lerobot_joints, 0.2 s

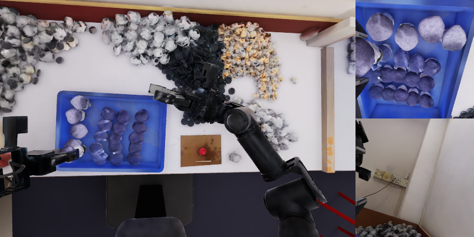R joints -14 -33 39 -85 -93 35 48, 384 -10 258, 19 93 30, 35 22 -91, 62. L joints -6 97 -50 -133 125 28 20, 198 254 175, 6 -43 -90, 3 -90 43, 56. Camera 322 -5 854, -2 -12 -99, 0 -99 12
{"right_j1.pos": -14.0, "right_j2.pos": -33.1, "right_j3.pos": 39.2, "right_j4.pos": -85.0, "right_j5.pos": -93.2, "right_j6.pos": 34.7, "right_j7.pos": 48.2, "right_grip.pos": 58, "left_j1.pos": -6.2, "left_j2.pos": 97.4, "left_j3.pos": -49.5, "left_j4.pos": -133.0, "left_j5.pos": 124.7, "left_j6.pos": 28.2, "left_j7.pos": 19.8, "left_grip.pos": 52}

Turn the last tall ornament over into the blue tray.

{"right_j1.pos": -14.0, "right_j2.pos": -33.1, "right_j3.pos": 39.2, "right_j4.pos": -85.0, "right_j5.pos": -93.2, "right_j6.pos": 34.7, "right_j7.pos": 48.2, "right_grip.pos": 58, "left_j1.pos": -5.6, "left_j2.pos": 97.5, "left_j3.pos": -49.4, "left_j4.pos": -135.2, "left_j5.pos": 124.4, "left_j6.pos": 29.0, "left_j7.pos": 25.7, "left_grip.pos": 42}
